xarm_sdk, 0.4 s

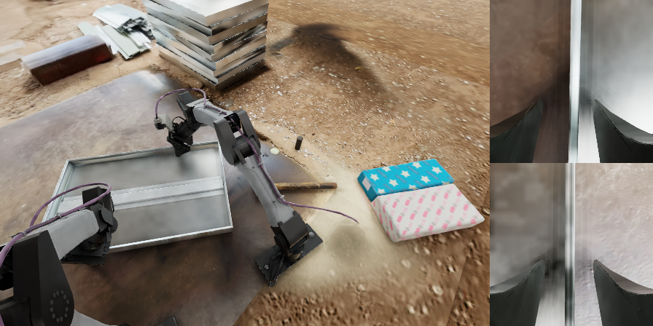R 567 -106 22, 28 69 -67, 92 -38 -1, 49. L 304 263 26, 26 63 -73, 92 -39 -1, 50. Camera -115 9 714, 53 -35 -78, -55 -84 0
right.set_servo_cartesian([567.3, -105.7, 22.2, -178.8, -47.8, 66.5])
right.set_gripper_position(483)
left.set_servo_cartesian([304.1, 263.2, 25.8, -179.5, -43.2, 66.8])
left.set_gripper_position(489)

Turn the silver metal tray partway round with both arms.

right.set_servo_cartesian([568.3, -105.8, 25.3, -179.5, -47.9, 67.1])
right.set_gripper_position(485)
left.set_servo_cartesian([304.1, 262.9, 25.7, -179.6, -43.1, 66.9])
left.set_gripper_position(484)
